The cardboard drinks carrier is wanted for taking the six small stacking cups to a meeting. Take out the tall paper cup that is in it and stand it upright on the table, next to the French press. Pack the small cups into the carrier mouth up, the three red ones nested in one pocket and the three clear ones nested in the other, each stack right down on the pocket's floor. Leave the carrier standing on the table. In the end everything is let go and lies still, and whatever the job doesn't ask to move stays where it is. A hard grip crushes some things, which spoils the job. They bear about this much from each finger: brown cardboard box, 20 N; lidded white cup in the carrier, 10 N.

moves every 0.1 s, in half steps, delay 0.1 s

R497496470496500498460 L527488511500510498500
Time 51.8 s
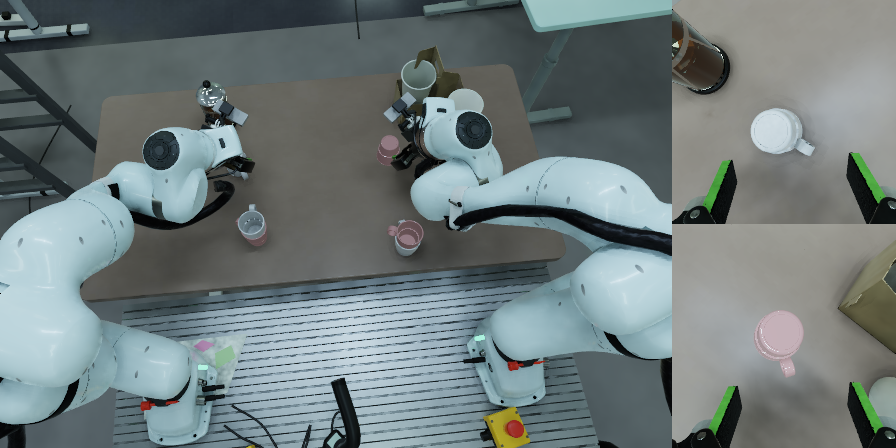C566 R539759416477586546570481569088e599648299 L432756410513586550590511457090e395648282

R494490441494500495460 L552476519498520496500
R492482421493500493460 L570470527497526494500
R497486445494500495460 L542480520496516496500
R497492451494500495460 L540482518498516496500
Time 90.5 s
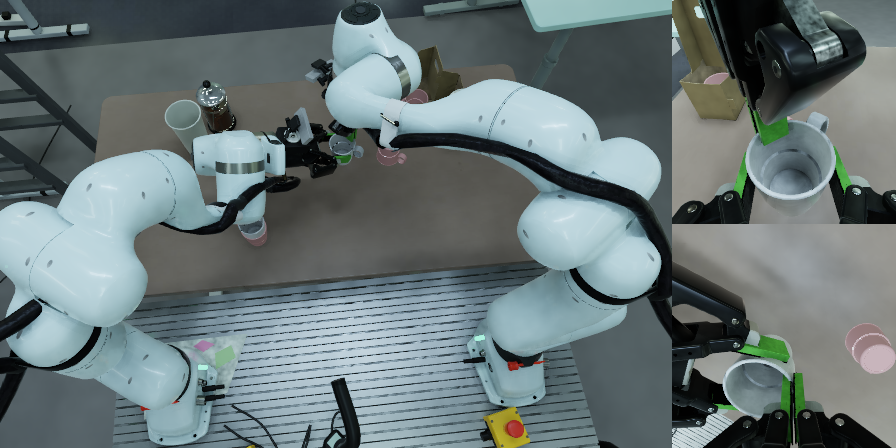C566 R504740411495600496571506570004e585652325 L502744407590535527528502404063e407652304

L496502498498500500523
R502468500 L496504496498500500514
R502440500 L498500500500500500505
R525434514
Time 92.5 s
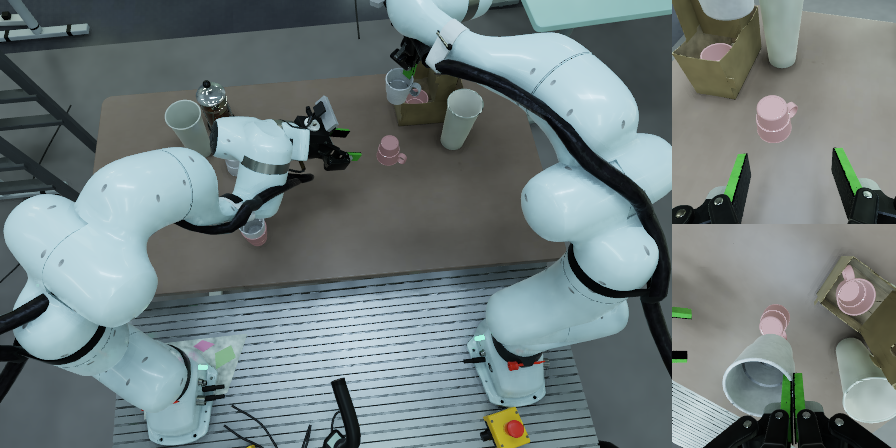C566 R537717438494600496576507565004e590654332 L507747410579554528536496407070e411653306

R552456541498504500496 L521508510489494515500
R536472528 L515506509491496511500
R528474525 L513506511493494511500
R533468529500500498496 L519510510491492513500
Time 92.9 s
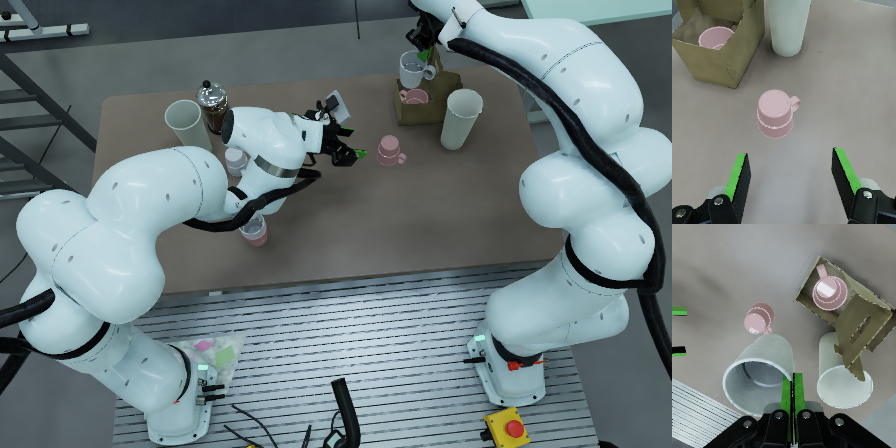C566 R545710444493600496577508563004e591656337 L509748412573562527540493409070e414654308

R549456539498502498496 L525510514489492515500
R534470527 L519508512493496509500
R532476527498502500496 L517510514493496509500
R539470532 L525512514491492513500
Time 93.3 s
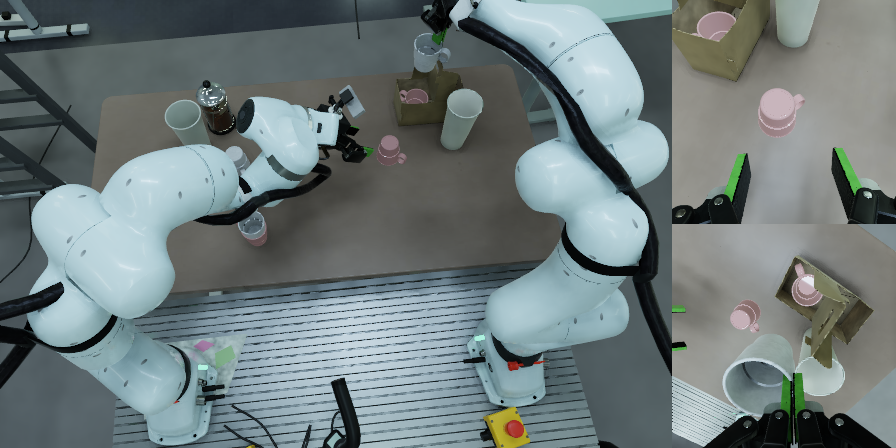C566 R553704451494600495578508562004e592659344 L513750414567569527544491411070e417656311

R554462539500504500496 L534514519490492517500
R536476528 L523512516493494511500
R534490525 L517510514493494511500
R545494528498502500496 L521508512491492513500
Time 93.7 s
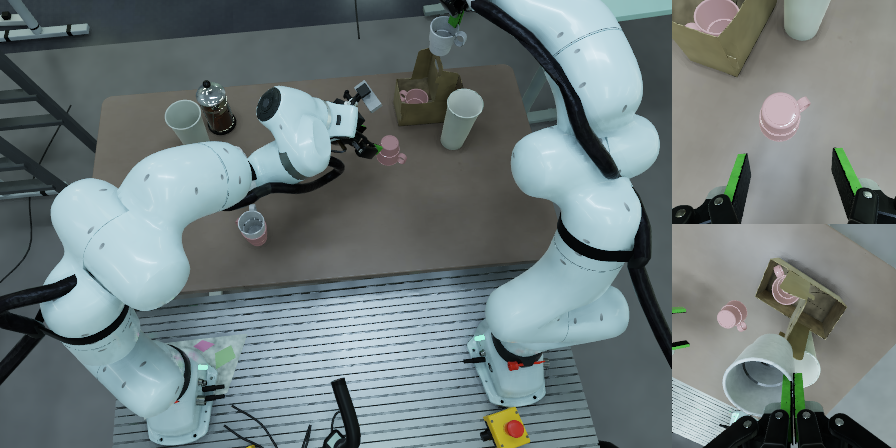C566 R562699457494600495579508560004e593664351 L518753416559577526549491414070e421658314

R564492540498504500496 L531512517490490517500
R557518534498504502496 L526514519490490517500
R544540520 L519512516490490517500
R541552512500504500496 L519506512490492517500
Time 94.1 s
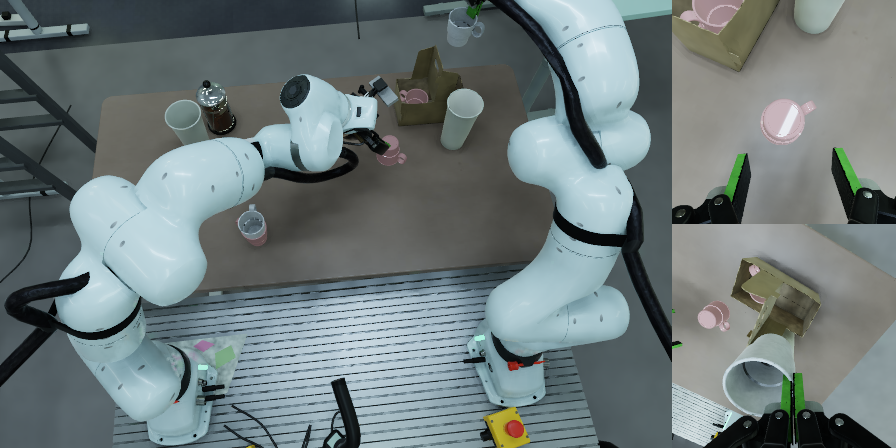C566 R573701464494600494581509558004e595669358 L522755419548584524556491418070e426661316

R527530507 L513506509495494512500
R514538501 L511506509495494510500
R506554499 L509508507493492511500
R512574499500502500496 L515508509492490517500
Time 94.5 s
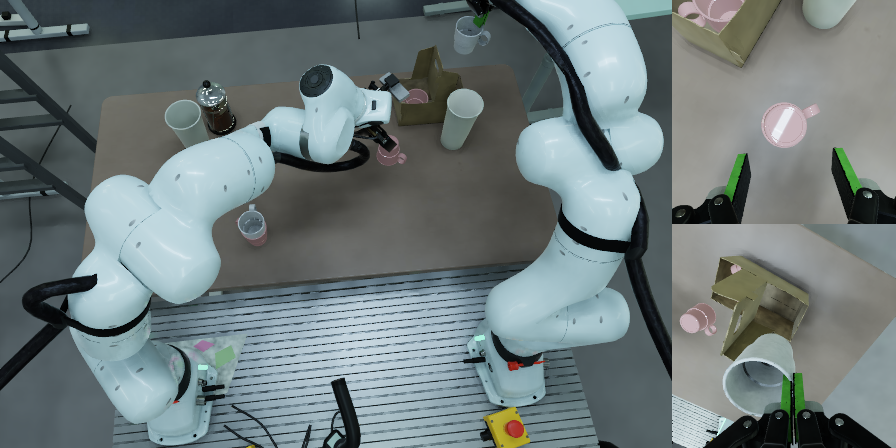C566 R578710466493600494582509556004e597666355 L525756420540589522560492421070e430664318

R510548499 L513504509495494512500
R500542496 L509506507495494512500
R495546493 L501504506493492511500
R494560495 L508502505495492514500
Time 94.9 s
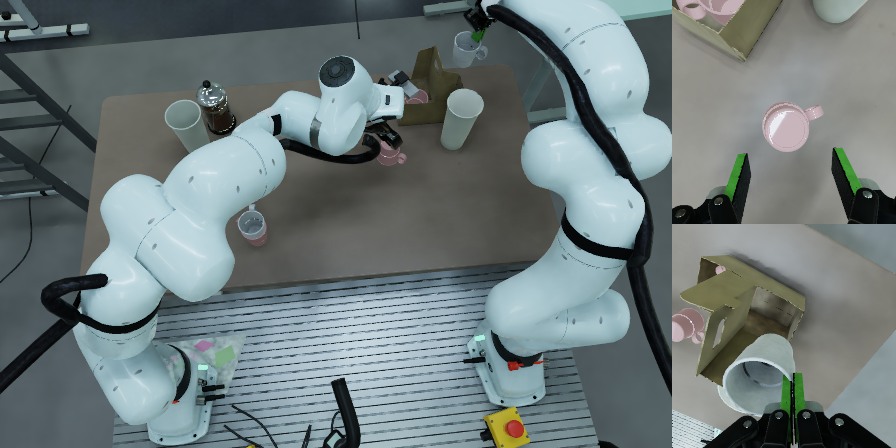C566 R580721466493600494583509556004e598664352 L526757421531593520565495424070e434667319

R498548498 L512502503495494510500
R498524496 L504506504497496508500
R497518494 L500502504495496508500
R496520496 L502502502495494508500
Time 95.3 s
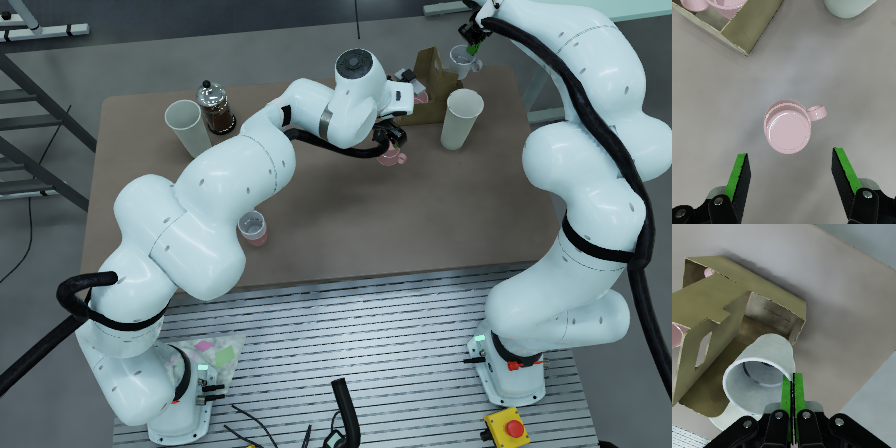C566 R579731466493600494583509555004e598663351 L527757422524595518568497427070e438670321

R496520498 L504500500495494508500
R496514498 L504502502497496508500
R496510498 L502502502497496506500
R496512498 L502502502497496506500
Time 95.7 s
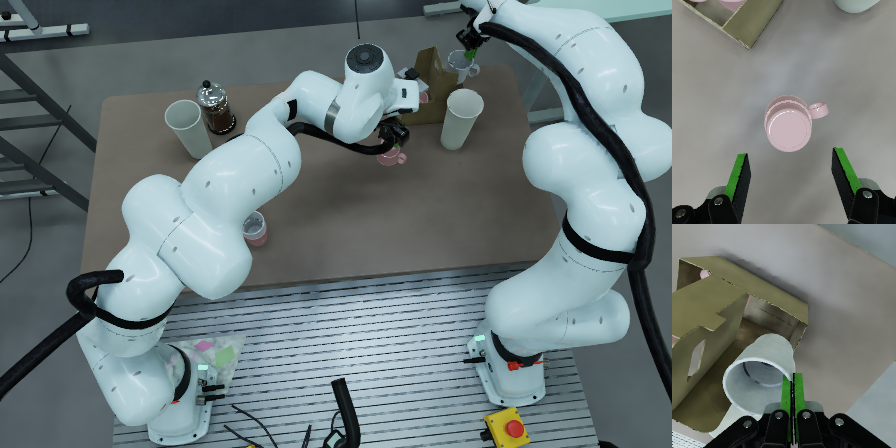C566 R578734465493600494583509556004e598663351 L528757422518597516570499429070e440672322

R496514498 L502504502497496506500
R496512498 L502502500497498506500
R498506498
hold
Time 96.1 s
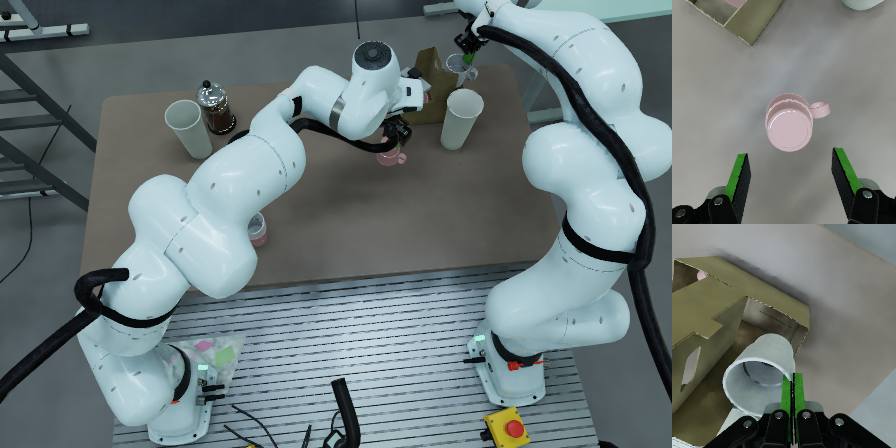C566 R578737465493600494583509556004e598663351 L528757422515598515572500430070e441674322

R500496498
R500498498 L502504500
hold
hold
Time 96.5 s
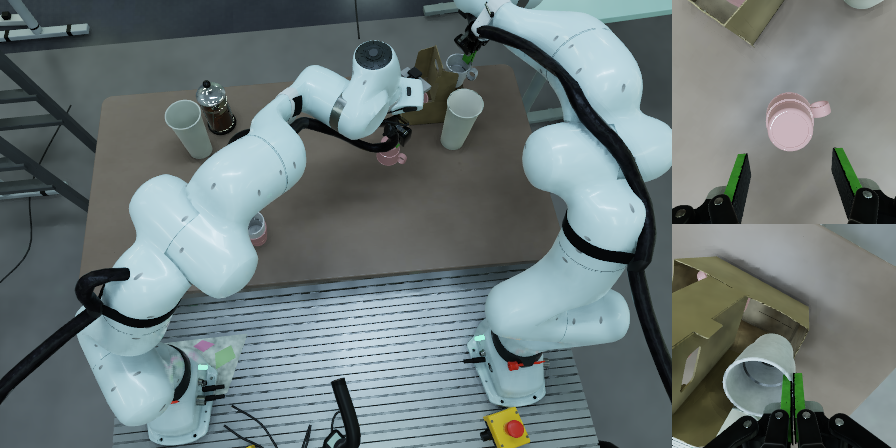C566 R578737465493600495583509556004e598663351 L528757422514598515572500430070e441674323

hold
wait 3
R482522502498500502496 L502526500
R466544503496498504496 L506550501
R471566505 L508564505
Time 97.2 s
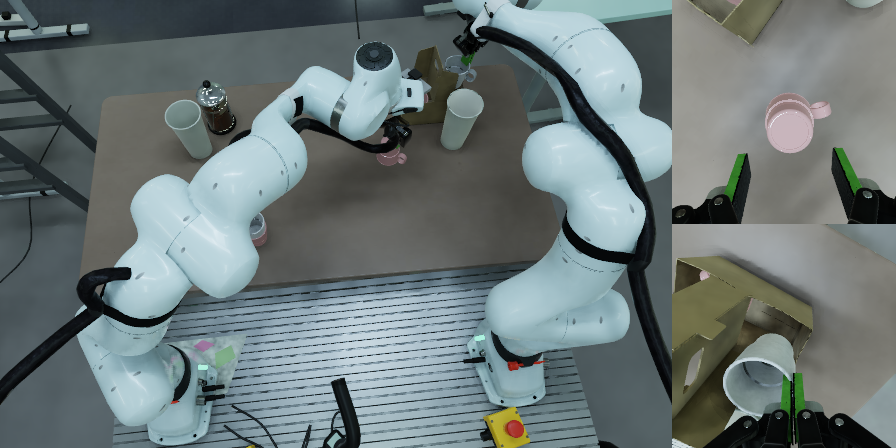C566 R576739465492599493582510556004e598663351 L528760422514598515572500430070e442675323

R491570505 L509554507
R506562501 L504530504
R502554500 L504518502
R498542502 L504512502
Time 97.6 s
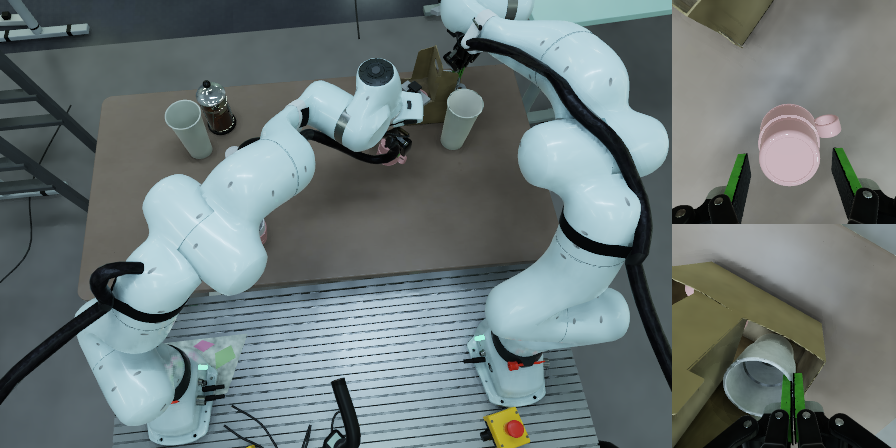C566 R574753465492599492582511556004e597665353 L529770423514598515572500431070e444678325

R498534502 L502510502
R498528498 L502506504
R498526498 L502504502
R500522500
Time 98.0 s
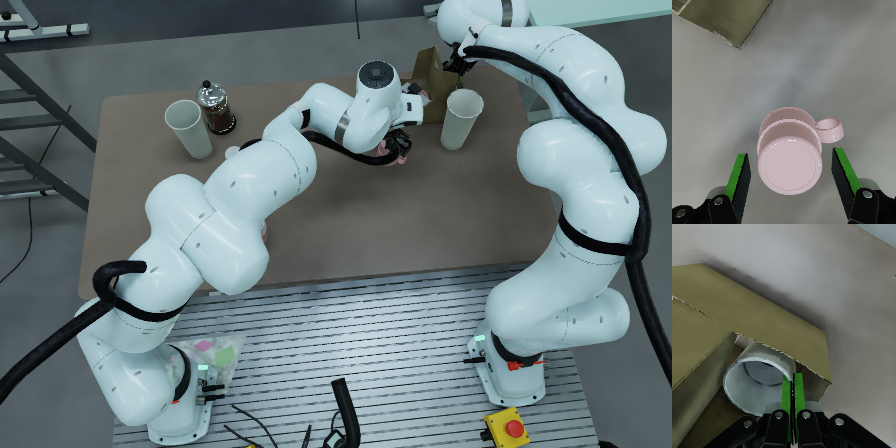C566 R573760464491599492582511556004e597666354 L530772423514598515572500431070e445679325

R500518502 L502504500
R500512502
R500508502 L500502502500500500460
R500506502 L500504502500500500460
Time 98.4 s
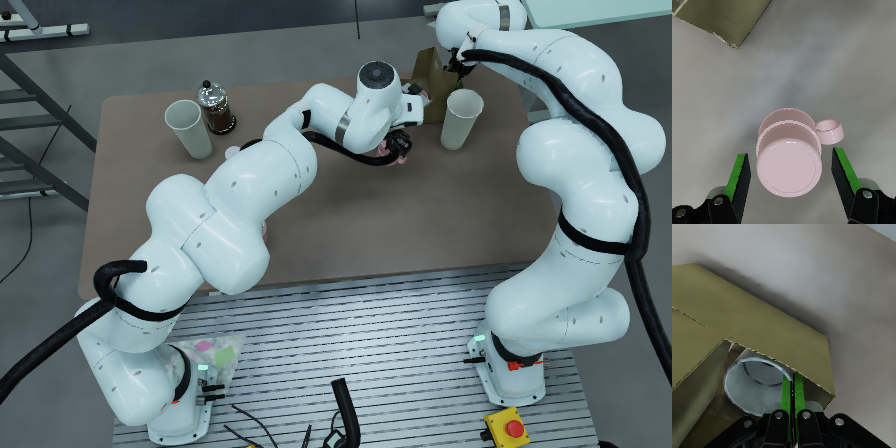C566 R573763464491599492582511556004e597666355 L530772423514598515572500431069e445679326

R500506502 L502504502500500500460
R500508502 L502504502500500498460
R500508502 L500502500500500498460
R502508502 L500502500500500500460
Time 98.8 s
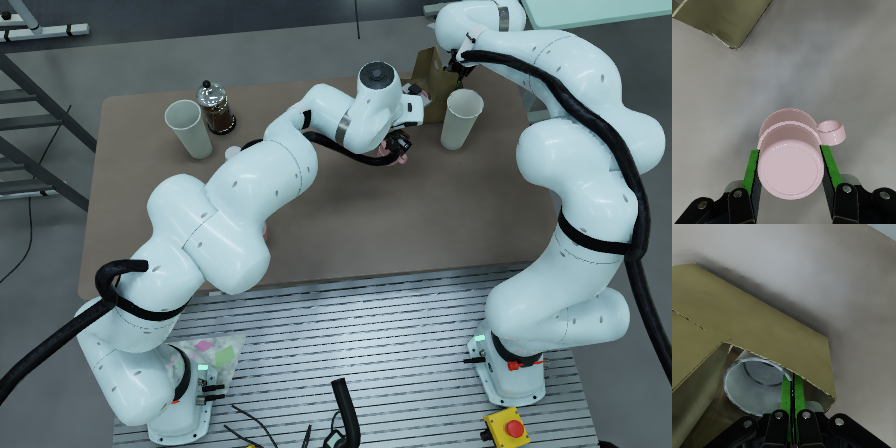C566 R573763464491599492582511556004e597666355 L530773424514598515572500431050e445680326

R500508502 L498502498500500500460
R500508502
R500506502
R502504502
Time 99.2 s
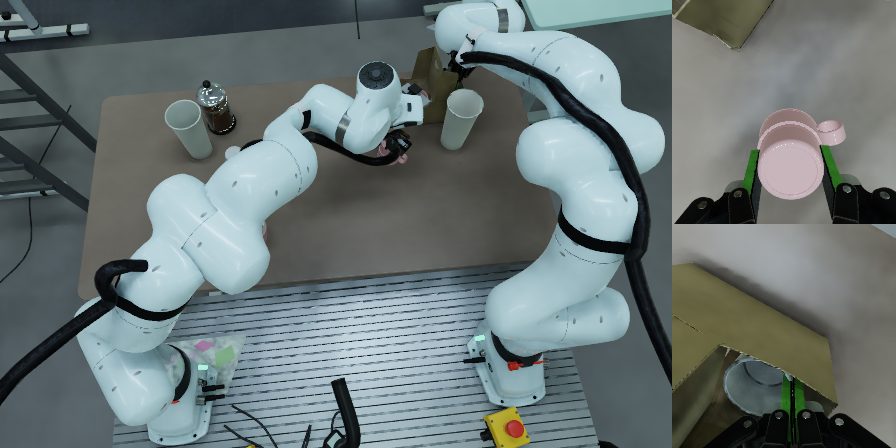C566 R573765464491599492582511556004e597666355 L530773424515598515572500431050e445680326

hold
hold
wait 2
R500500502500500500514 L496472498
R498500502500500500507 L494442495498498498490
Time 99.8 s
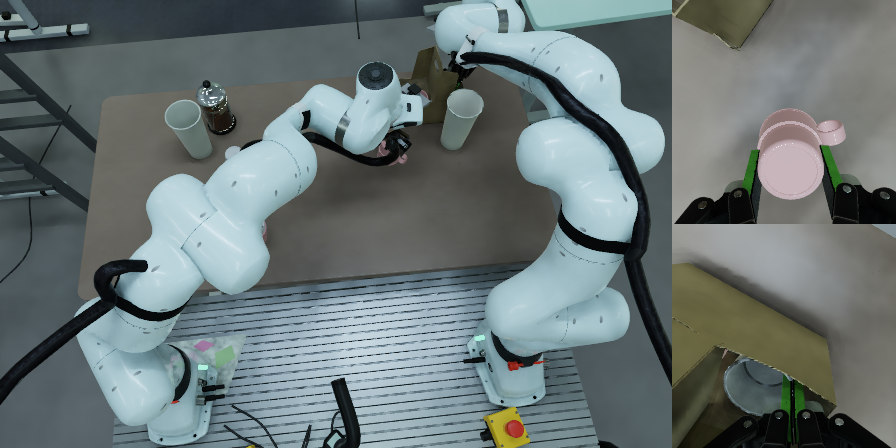C566 R573765464492599492582511556004e597666355 L530773423515598515572500431050e444679325

R498498502500500500506 L493416493
L494436497
L490450495491494485490
R502498500 L487446493485486470490
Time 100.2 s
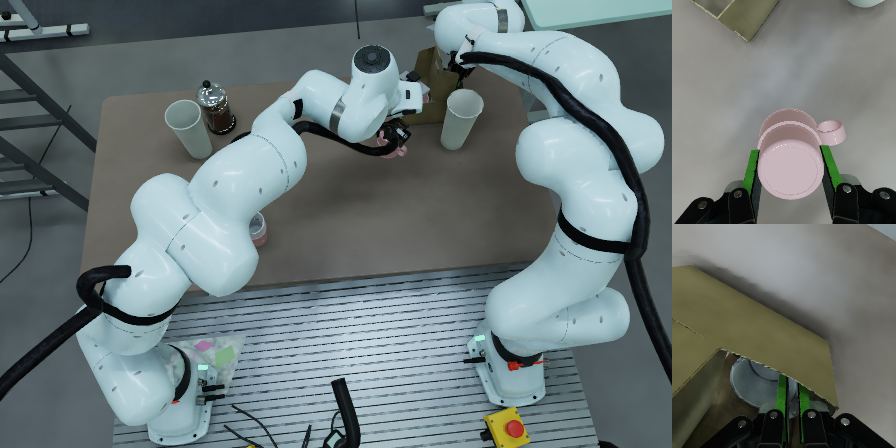C566 R573765464492599493582511556010e597666355 L528760422517598513573497432050e440674323

R504468502 L475438492483486466490
R506440505 L477450488485488470490
R504438502 L497478490490492479490
R504440498 L496478496492490479490
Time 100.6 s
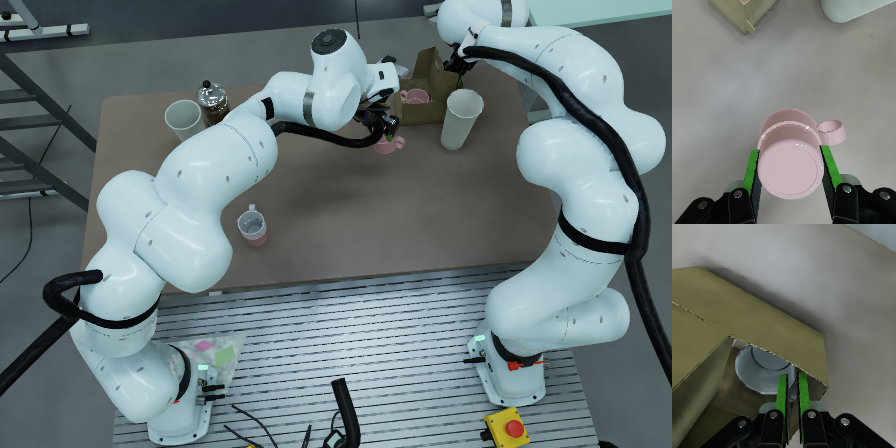C566 R574757465492599493582511556010e597666355 L524751419535594504577474442050e431667322

R504444502 L491464493488488475490
R504444502 L487466493490490477490
R506440499 L484472496490492479490
R506440499 L494472495488490477490
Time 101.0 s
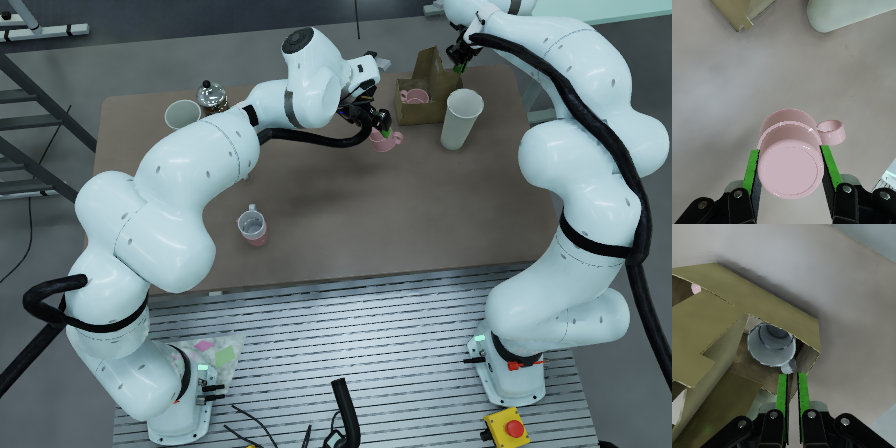C566 R575746466492599493582511556010e597665353 L522747418548588501576458450050e426663320

R508436499 L492468495490492477490
R507432495 L486468495490492479490
R507436495 L491468491490490477490
R508430497 L490468495490490477490
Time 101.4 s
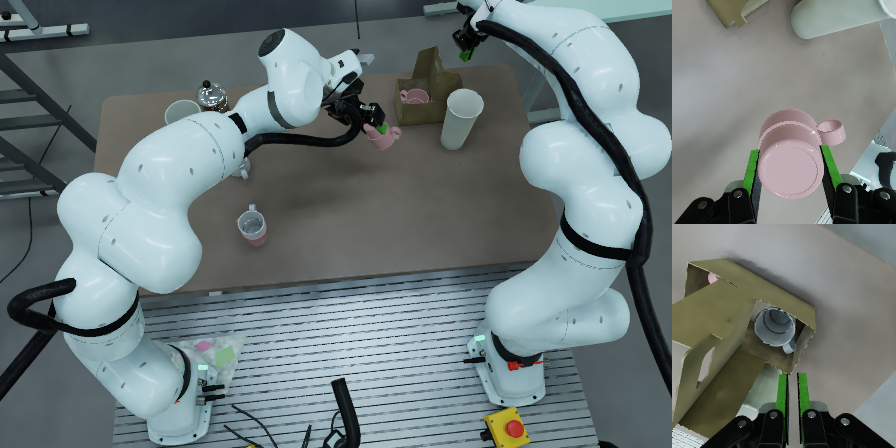C566 R576733466492599493582511556010e598664352 L520742416561579497572443460050e421661319

R492432481501500510515 L484468494490490477490
R475442465500500518515 L487464493488490475490
R472452459500500518512 L489464493488490477490
R466466457500498518500 L483460492490490479490
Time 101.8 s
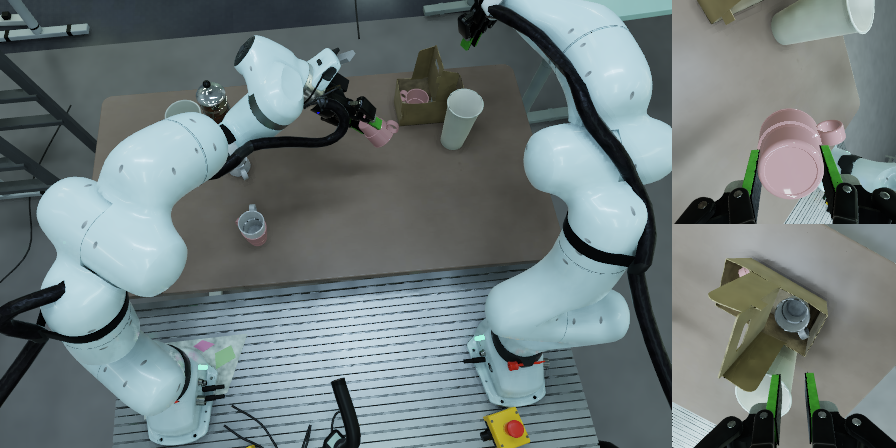C566 R574720462485599493581517556024e598661348 L517737415573568496565429472050e417658316

R454478453500498522500 L481452490492490479490
R449482447500500524500 L477448488492490477490
R467486463502500516500 L483464492494494483490
R465486465502500516500 L486466495493494485490
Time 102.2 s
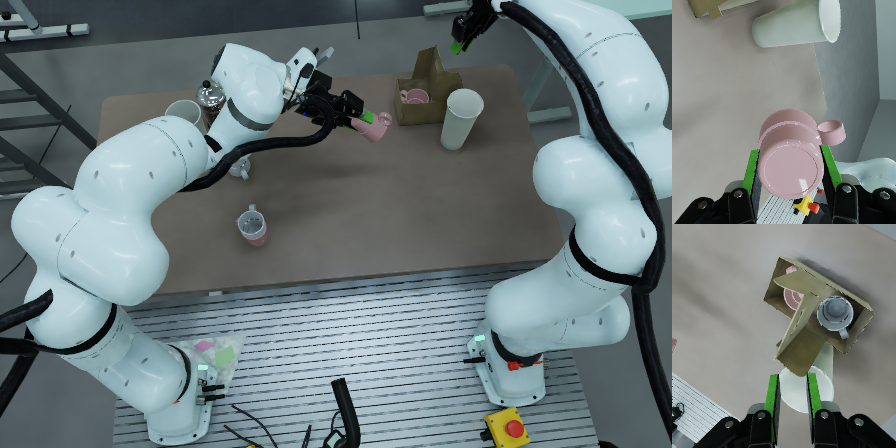C566 R566714453471595493578528556025e598656339 L512729412582557498556419482050e412655312

R458486460502500520500 L486462495492492481490
R449478447502500524500 L479452490490490477490
R468482461502500516500 L483466492495494485490
R467486463500500516500 L488470497495494485490
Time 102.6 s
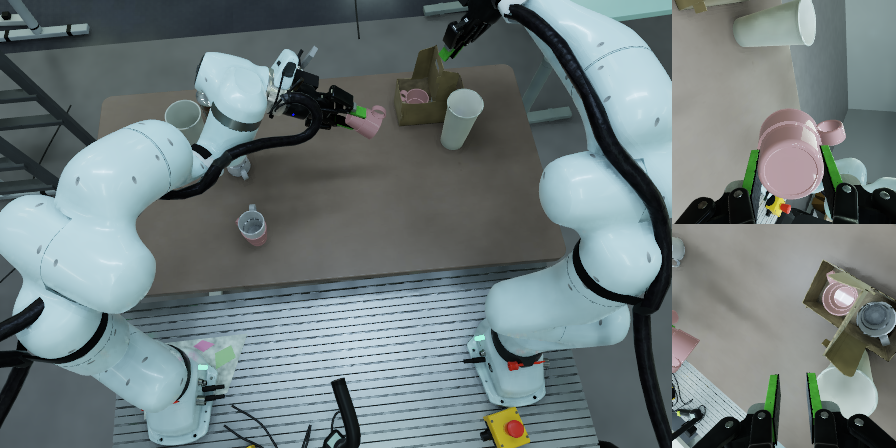C566 R557711444459591493573538556025e598652330 L509723411588547499547412490050e408653308

R459486462500500520500 L490464497492492481490
R449478447502500524500 L483458492490490477490
R468482461503500514500 L484468494495494485490
R467486463502500516500 L490472497495494485490
